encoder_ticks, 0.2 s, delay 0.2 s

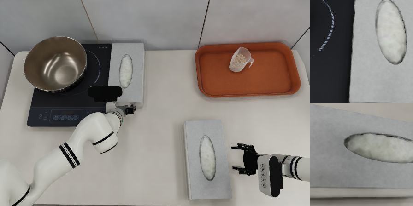R joints 10 71 -133 -83 -77 -36 75, 284 -248 46, 25 48 -84, 95 4 30, 59. L joints -42 -110 130 68 -16 -59 -62, 465 141 40, 53 0 -85, -1 -100 0, 59. Camera 158 -1 858, 37 3 -93, 1 -100 -3
2159,2853,535,1106,1171,1635,2907,59,1565,802,3527,2824,1868,1376,1341,59

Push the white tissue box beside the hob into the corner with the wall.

2159,2853,535,1106,1171,1635,2907,59,1541,797,3537,2788,1865,1391,1325,60
